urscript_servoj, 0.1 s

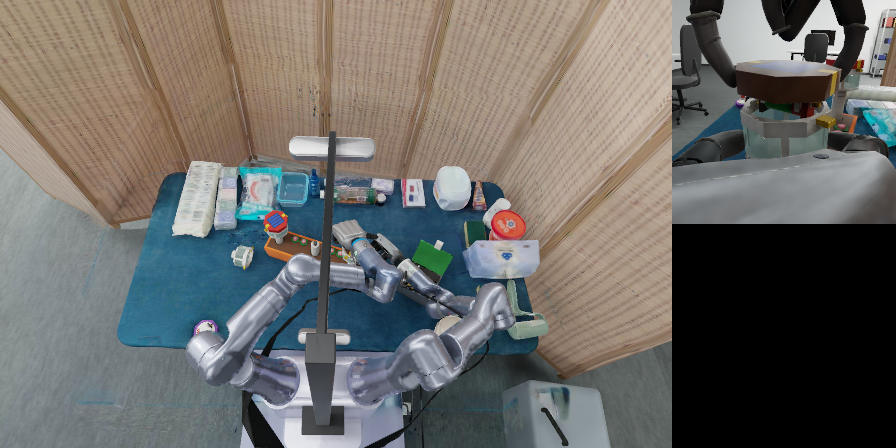R joints 35 -85 18 -78 -98 45 62, 416 -98 167, -16 99 -2, 99 16 3, 68, tips -15 86 132, -23 146 135, -28 82 85, -45 82 78, -63 85 72. L joints -125 -105 -47 -53 -48 102 74, 411 -85 224, 11 -26 -96, 92 40 0, 73, tips -1 79 135, 12 146 149, 16 84 79, 34 89 74, 51 88 66. Camera -188 -7 1331, 52 -1 -85, 2 -100 3
servoj([0.6184, -1.4827, 0.3081, -1.3630, -1.7047, 0.7798, 1.0844]) # right
rq_move(89) # right
set_thumb([-0.015, 0.086, 0.132]) # right
set_index([-0.023, 0.146, 0.135]) # right
set_middle([-0.028, 0.082, 0.085]) # right
set_ring([-0.045, 0.082, 0.078]) # right
set_little([-0.063, 0.085, 0.072]) # right
servoj([-2.1803, -1.8357, -0.8234, -0.9241, -0.8454, 1.7860, 1.2869]) # left
rq_move(74) # left
set_thumb([-0.001, 0.079, 0.135]) # left
set_index([0.012, 0.146, 0.149]) # left
set_middle([0.016, 0.084, 0.079]) # left
set_ring([0.034, 0.089, 0.074]) # left
set_little([0.051, 0.088, 0.066]) # left

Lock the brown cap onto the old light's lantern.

servoj([0.4693, -1.5421, 0.4198, -1.5778, -1.4223, 0.7304, 0.6751]) # right
rq_move(199) # right
set_index([-0.022, 0.147, 0.134]) # right
set_little([-0.063, 0.085, 0.073]) # right
rq_move(188) # left
set_index([0.012, 0.145, 0.149]) # left
